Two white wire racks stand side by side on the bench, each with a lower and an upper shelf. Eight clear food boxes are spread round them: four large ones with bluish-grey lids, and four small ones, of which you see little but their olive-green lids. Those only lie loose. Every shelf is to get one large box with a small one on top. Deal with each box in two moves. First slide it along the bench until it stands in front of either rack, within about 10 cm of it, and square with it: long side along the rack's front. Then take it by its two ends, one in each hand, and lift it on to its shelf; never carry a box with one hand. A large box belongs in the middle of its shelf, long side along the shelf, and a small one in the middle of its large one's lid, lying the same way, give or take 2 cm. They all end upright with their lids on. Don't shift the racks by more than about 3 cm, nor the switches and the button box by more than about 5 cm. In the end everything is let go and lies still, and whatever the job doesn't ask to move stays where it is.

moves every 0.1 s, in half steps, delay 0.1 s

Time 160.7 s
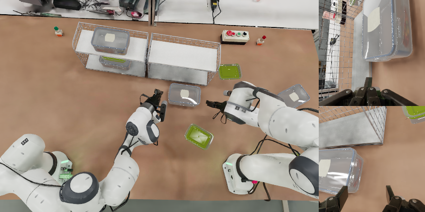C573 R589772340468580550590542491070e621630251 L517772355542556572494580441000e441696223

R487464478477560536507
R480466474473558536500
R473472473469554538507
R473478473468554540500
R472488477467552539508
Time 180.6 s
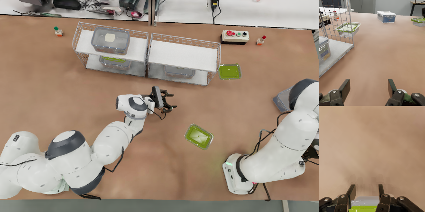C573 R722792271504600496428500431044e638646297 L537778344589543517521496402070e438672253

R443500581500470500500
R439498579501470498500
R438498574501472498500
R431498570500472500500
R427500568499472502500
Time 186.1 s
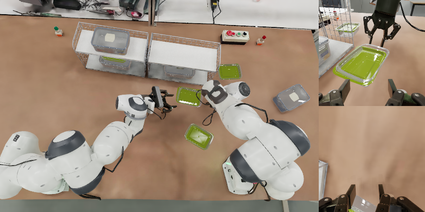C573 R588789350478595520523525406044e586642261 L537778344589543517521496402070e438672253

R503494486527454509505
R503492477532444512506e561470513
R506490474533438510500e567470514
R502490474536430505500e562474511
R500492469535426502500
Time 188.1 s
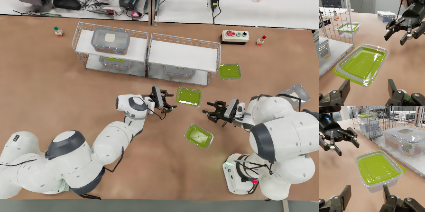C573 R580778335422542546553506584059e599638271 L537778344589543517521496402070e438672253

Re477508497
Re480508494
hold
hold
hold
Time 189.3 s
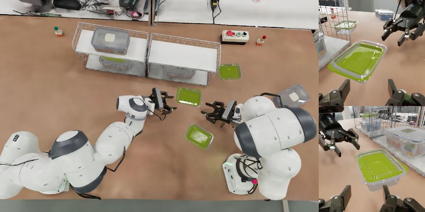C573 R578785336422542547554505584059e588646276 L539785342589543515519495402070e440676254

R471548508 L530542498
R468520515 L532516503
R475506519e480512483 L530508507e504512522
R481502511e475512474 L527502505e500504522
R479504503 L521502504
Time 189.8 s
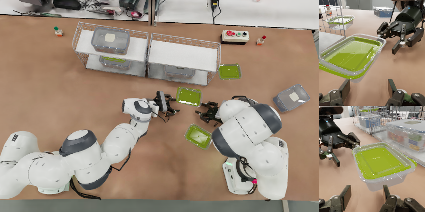C573 R571791338422542547554505584059e575656277 L546791341590542514518495402070e443683256

R487498503 L510498503
R493490505 L512494495
R487472509e504482466 L505474498
R479456510499496502500e508470448 L498456504e486464506
R467436517497494501500 L486434515e478448507
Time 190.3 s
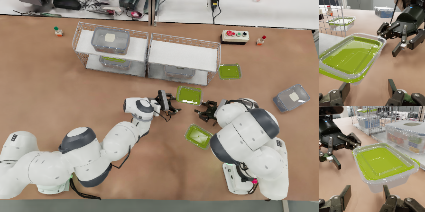C573 R570787340423542548554504584059e575653271 L546787343589542515519495402070e441680258

R463428524497494501500 L479426519500500500500
R461424532499494502500 L480426521500498500500
R461428532500494500500e546458445 L479430519
R469448522500494500500e522478453 L486450511500498500500
R474464511 L493464505
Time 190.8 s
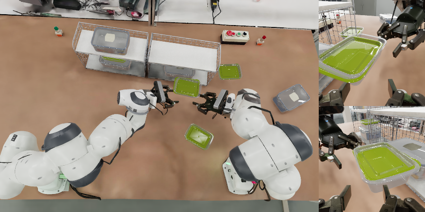C573 R563770347421542545552505586059e584643259 L539769350589542518522496403070e436669259

R486486502 L505486496
R490492502 L508494493
R489498499 L508498493
R489498499 L507498495
R489498499 L507498495
R489498499 L507498495
R489498499 L507498495
R489498499 L507498495
R491498500 L509498496
R491498500 L509498496
R491498500 L509498496
R491498500 L509498496
R491498500 L509498496
R481498506500500500500 L501498503498498499500
R469498513500502500500 L491498509498494499500
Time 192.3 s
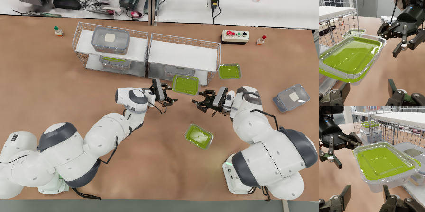C573 R562768348421542545551505586059e585642255 L538768351589543519523495403070e435666259

R450498537500510500500 L479498532500486500500
R441500555500516500500 L475494545501480498500
R455500576500522500500 L491494567501476498500
R475502588500522500500 L509496579501476498500
R491502597500524500500e469526534 L527500592501476498500
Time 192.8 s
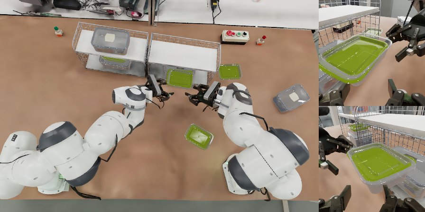C573 R554767363429542557564505577059e581645256 L532767365584543534540495409070e436669261

R495502598500524500500e472528537 L531502594501476498500e535572520
R493502588500520500500 L528500586501478498500e529570522
R495504580500516500500 L526500576502482501500
R493508562498510499500 L524500559500488500500
R492506550500508500500 L521498551501494498500
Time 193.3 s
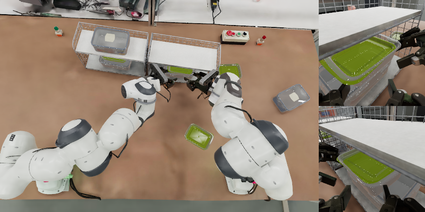C573 R555768385441543568577505564059e574652263 L535768387576543550557496418070e441682267

R492510529 L518506527
R489514517e498508521 L515512510500500500500
R491512504e504502518 L512510499e506520496
R494504504 L511502497e505514494
R501500498 L502500496
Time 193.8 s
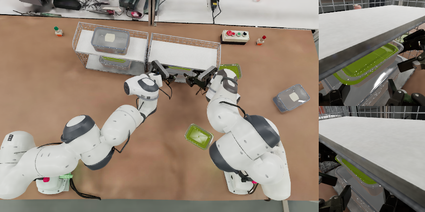C573 R555770390442542570578505562059e572655267 L536770391575543551558496419070e442687270

R506502496 L493500496
R509500487 L488498489
R514500478e522478500 L483498480
R509500451e535464489 L484498452500500500500
R505498433500496500500 L485498432500504500500
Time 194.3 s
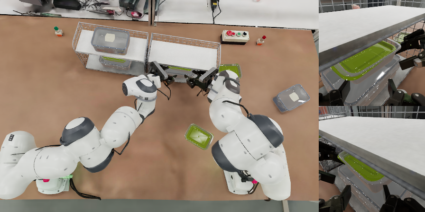C573 R556770385441542569577505563059e576651266 L534770387576543550557495418070e442684266

R501496411500490500500 L480496411500510500500
R503496403500484500500 L474494406501516498500e490456427
R505496424500486500500 L475496431501514498500e491470444
R508496454500492500500 L482498455500508500500
R505498485 L494500486
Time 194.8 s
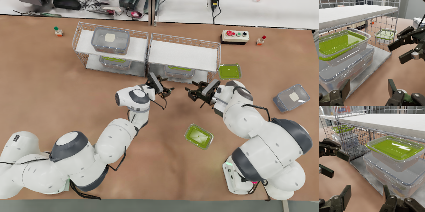C573 R556769366434542562570506571059e586642261 L530770367580543541548495412070e440676254

R502502492 L497496501
R504502500 L496502503
R506502501 L496502503
R506502501 L496502503
R506502501 L496502503
R506502501 L496502503
R506502501
hold
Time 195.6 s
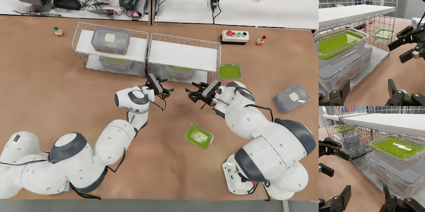C573 R556769365434542562570506571059e587641261 L530769367581542542548495412070e440675253

hold
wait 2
R514496494501492494500 L499502497499506506495
R529492488499486488500 L497502492499512511495
R566482475497472479500 L493502483494522521473
R592478466498462470500 L490504475493530532477
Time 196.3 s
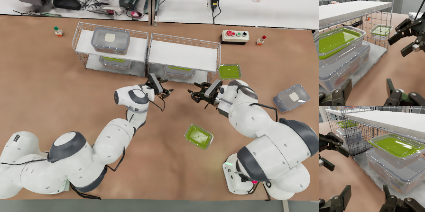C573 R562769362432549555562498578059e590639260 L530770365580549534540499408062e439673254

R618476466497458467500e555474481 L490506470489532539460
R623478471497458467500e498498472 L493504470489530539460
R627484475495464470500 L496510469491524536460
R633488480495470475500 L496508473493520532466
R641492491497476483500 L496504482496512521475
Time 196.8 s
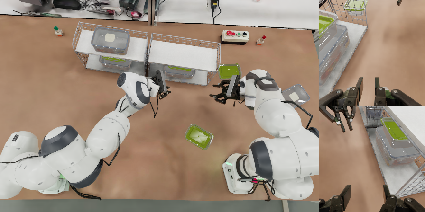C573 R595765355435570531531487594059e600635259 L528772357565575511515501401015e436669257

R642492498497480487500e552490556 L497500489497506514485e506508488
R636496502497484489500e573488555 L500500496500500504494e506510488
R635500504496486491500
R634502510496488494500
R639502515498490495500
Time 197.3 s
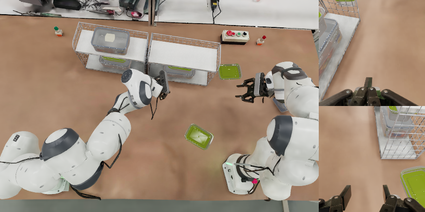C573 R632764355439577520516487598059e620634267 L527772355561579508513500401000e437669255

R623500514498492495500e750508441
R580502514500494496500
R587508511496492494500
R614510513494486486500
R640504524496482487500
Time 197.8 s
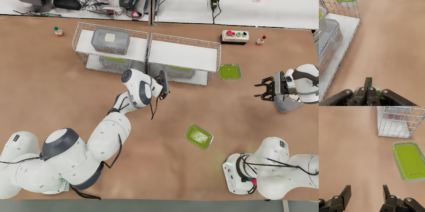C573 R660765358444582514507487599059e662638262 L527772356561579508513500401000e437669255

R644512517497478489500e614562502
R642516516497476485500e596562511
R637510523496470478500
R637510523495468475500
R638514519497464471500
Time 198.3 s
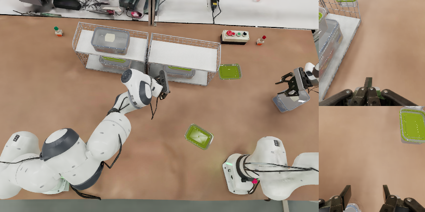C573 R697768362456590500481490598059e681651266 L527772356561579509513500401000e437669255

R640518520497460471500e550562534
R640518515497466476500e553568532
R641518518497476483500
R640516515499488493500
R638514516
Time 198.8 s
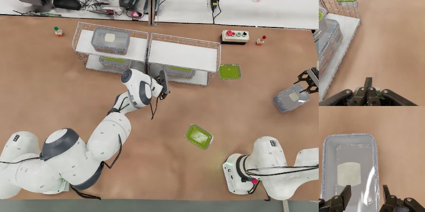C573 R733772366475596491456497590059e692667275 L527772356561579509513500401000e437669255

R619514513
R601514509e531594540
R555506508e518560523
R525500504
R503500504
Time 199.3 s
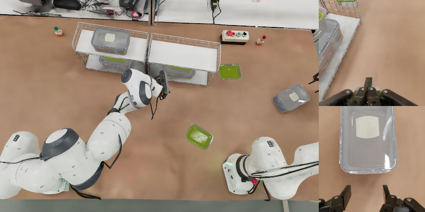C573 R754775367474596490456497590059e698683282 L527772356561579509513500401000e437669255

hold
hold
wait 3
R500512500
R500520500501498498500
R497540501
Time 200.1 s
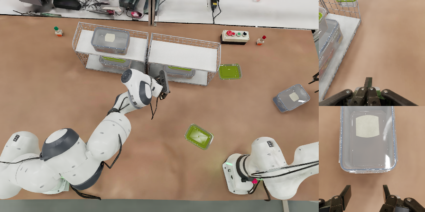C573 R754776367475596490455498589059e698684282 L527772356561579509513500401000e437669255

R493552501
R482544491
R472526484
R457504469498506499500e509466446
R449496463497512501500e509460439
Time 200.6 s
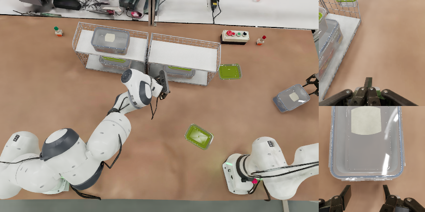C573 R749785365475596489456499590059e699682278 L527772356561579509513500401000e437669255

R440498451498518504500
R432498445497522505500
R415496443496526507500
R409496445497528505500
R406500447498528504500
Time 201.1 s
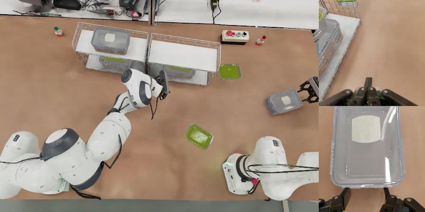C573 R731784352469595492476501597059e698670263 L527772356561579509513500401000e437669255

R405500449501528503500e474446428
R401498456502528501500e469450433
R402498459502528501500
R399500464501528498500
R395498473500526500500
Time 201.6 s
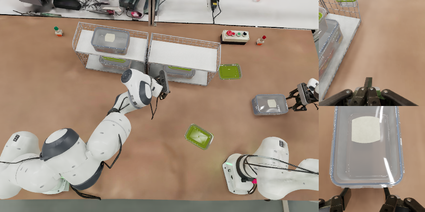C573 R708784341467594500501501600059e690657250 L527772356561579509513500401000e437669255

R394498484500518500500
R395498494502512501500
R396500505e479480492
R394500505e481484497
R396500505
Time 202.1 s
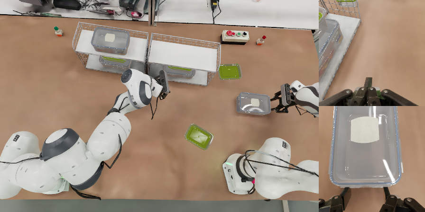C573 R681784341467594503510500599059e682649248 L527772356561579509513500401000e437669255

R400500507
R398500506
R397500508
R395502507
R397502508
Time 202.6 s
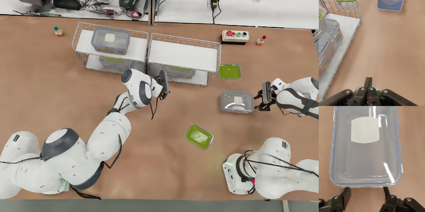C573 R655784344467594504510500599059e677645252 L527772356561579509513500401000e437669255

R398502506e487494529
R400502507e487494534
R400502507
R397502508
R398502506
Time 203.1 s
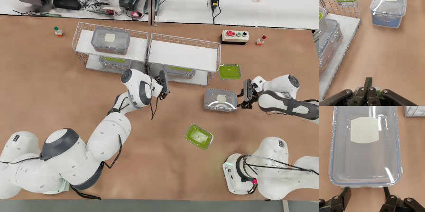C573 R629784346467594504510500599059e673643261 L527772356561579509513500401000e437669255

R398502506
R400504507
R402504508
R406504508
R412504509
